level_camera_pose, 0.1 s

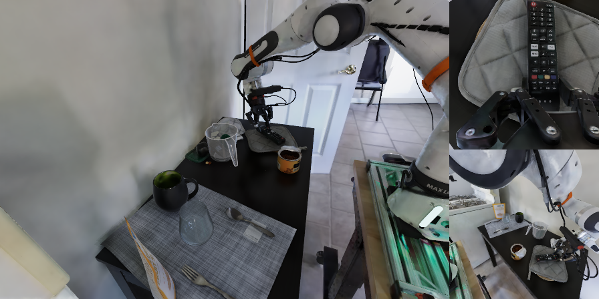R 167 487 910, 23 86 -45, -89 0 -46, 42. Camera 530, -2 55 83, 100 4 0
R542622477523586455411500454042

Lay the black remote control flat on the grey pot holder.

R542621477524585453411500455002
